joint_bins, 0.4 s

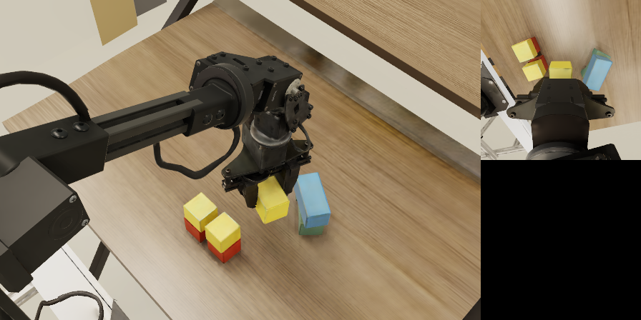R joints 5 -1 26 1 67 -66, 267 16 106, -4 0 -100, 93 -36 -4, 29. Camera 24 -187 592, 42 42 -81, 71 -71 0

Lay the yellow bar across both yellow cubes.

159 107 168 128 108 104 51
